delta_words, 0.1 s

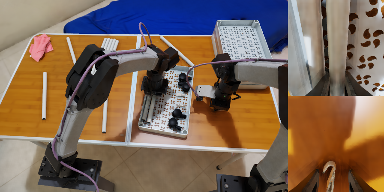R 258 716 354, -1 100 0, 30 0 95, 35. L 9 715 408, -2 100 -2, 98 1 -21, 16. Camera 731, -4 87 50, 100 5 0

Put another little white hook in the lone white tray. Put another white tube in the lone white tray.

R right 1 down 4 near 3 cw 1 open 1 L left 5 down 4 away 2 tipright 1 open 14
